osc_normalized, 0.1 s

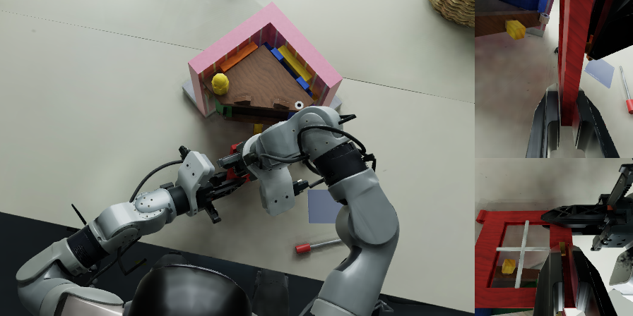R 274 4 109, -6 33 -94, -58 76 31, 6. L 269 3 58, 57 -76 -31, -68 -65 35, 9. Camera 77 -32 936, 25 5 -97, 20 -98 0

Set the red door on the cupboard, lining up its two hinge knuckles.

[0.000, 0.000, 0.000, -0.001, -0.002, -0.012, 0.02, -0.007, -0.006, 0.007, -0.007, 0.000, -0.005, 1.00]
